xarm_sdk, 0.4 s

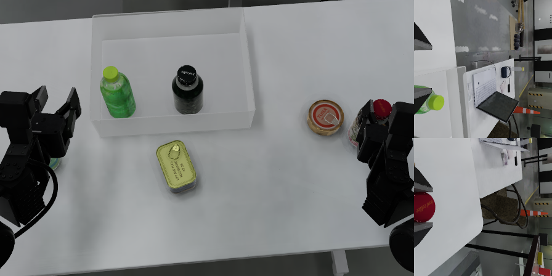R 560 -389 141, 88 -26 -39, -28 -96 0, 38. L 590 202 214, 92 -14 -37, -15 -99 1, 47. Camera 156 -32 992, 40 -3 -92, -6 -100 0
right.set_servo_cartesian([559.8, -389.0, 141.2, 179.6, -67.0, -15.8])
right.set_gripper_position(302)
left.set_servo_cartesian([590.4, 202.2, 214.0, 179.0, -68.1, -7.5])
left.set_gripper_position(374)

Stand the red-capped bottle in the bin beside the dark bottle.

right.set_servo_cartesian([562.9, -391.0, 174.1, 179.5, -68.2, -15.6])
right.set_gripper_position(175)
left.set_servo_cartesian([590.5, 202.4, 214.2, 179.1, -68.1, -7.5])
left.set_gripper_position(382)
